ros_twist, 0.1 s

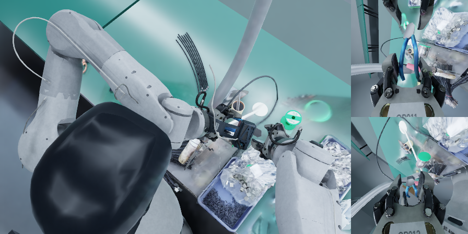R 428 -136 272, 41 46 -79, -82 -20 -54, 44. L 388 -47 288, 68 -32 -66, -73 -26 -63, 53. Camera 17 -169 1094, 31 28 -91, 67 -74 0

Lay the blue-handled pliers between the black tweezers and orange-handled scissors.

right_twist: {linear: {x: -0.009, y: -0.094, z: 0.016}, angular: {x: 0.00, y: 0.00, z: 0.00}}
right_gripper: {position: 0.045}
left_twist: {linear: {x: -0.072, y: 0.115, z: 0.018}, angular: {x: -0.13, y: 0.27, z: -0.24}}
left_gripper: {position: 0.047}
